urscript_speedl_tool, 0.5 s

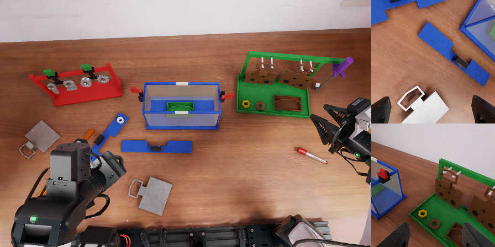R 340 557 238, -53 27 80, 83 -4 56, 43. L -199 617 110, 8 88 48, 76 -36 54, 69. Camera 797, 0 94 35, 100 0 0

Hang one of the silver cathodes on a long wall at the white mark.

speedl(in_tool([0.002, -0.121, -0.013, -0.05, 0.06, 0.04]), a=5) # right
rq_move(131) # right
speedl(in_tool([-0.016, -0.006, 0.013, 0.12, -0.16, -0.22]), a=5) # left
rq_move(47) # left
